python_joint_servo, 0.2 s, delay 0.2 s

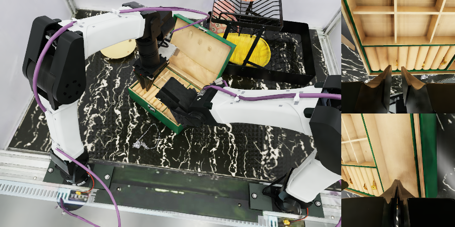R joints 64 100 62 -28 30 108, 229 32 57, 60 10 -79, -60 -60 -53, 0. L joints -29 111 90 -66 2 5, 299 142 81, 2 -4 -100, -55 -84 2, 15. Camera -121 8 679, 47 6 -88, 12 -99 0
right.servo_j([1.113, 1.747, 1.085, -0.484, 0.522, 1.893])
right.gripper.move(0.000)
left.servo_j([-0.499, 1.940, 1.568, -1.154, 0.033, 0.081])
left.gripper.move(0.015)

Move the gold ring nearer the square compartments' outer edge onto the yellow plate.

right.servo_j([1.113, 1.774, 1.057, -0.403, 0.522, 1.907])
left.servo_j([-0.508, 1.935, 1.518, -1.106, 0.006, 0.074])
